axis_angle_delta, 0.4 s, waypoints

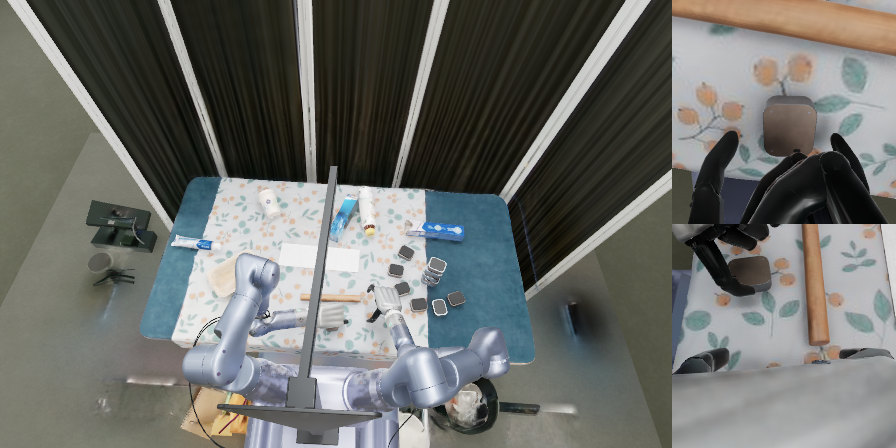R 302 -133 69, -1 64 -77, 100 3 0, 94, tips -17 69 140, -23 150 141, -30 80 93, -38 85 71, -52 85 59. L 251 -1 35, -15 -3 -99, 21 -98 0, 77, tips 27 78 132, 40 142 138, 34 78 80, 43 82 63, 56 84 49. Camera -140 -34 1329, 52 3 -86, 7 -100 1

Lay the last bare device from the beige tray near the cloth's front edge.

right position: 0.0 0.0 0.0; gripper: 10.0; thumb: 0.0 0.0 0.0; index: 0.0 0.0 0.0; ring: 0.0 0.0 0.0
left position: 1.3 4.4 2.8; rotation: -0.16 0.47 0.87 4.2; gripper: 10.0; thumb: 0.2 -0.8 0.4; index: -0.2 0.9 -0.1
